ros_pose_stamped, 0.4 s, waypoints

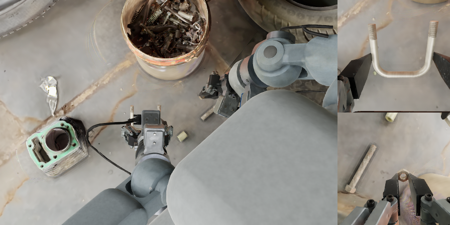R 227 -168 98, 26 36 -90, 75 50 42, 14. L 277 -20 83, 48 -28 -84, -64 -76 -12, 74. Camera 95 66 1445, 12 -10 -99, -67 -75 0
right_pose: {position: {x: 0.2270, y: -0.1676, z: 0.0976}, orientation: {x: 0.444, y: 0.866, z: 0.226, w: 0.035}}
right_gripper: {position: 0.0142}
left_pose: {position: {x: 0.2772, y: -0.0200, z: 0.0827}, orientation: {x: 0.893, y: -0.347, z: 0.283, w: 0.044}}
left_gripper: {position: 0.0736}

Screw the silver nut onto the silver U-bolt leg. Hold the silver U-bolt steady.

right_pose: {position: {x: 0.2190, y: -0.1412, z: 0.1105}, orientation: {x: 0.355, y: 0.884, z: 0.301, w: 0.045}}
right_gripper: {position: 0.0000}
left_pose: {position: {x: 0.2654, y: -0.0308, z: 0.0932}, orientation: {x: 0.794, y: -0.480, z: 0.370, w: 0.056}}
left_gripper: {position: 0.0326}
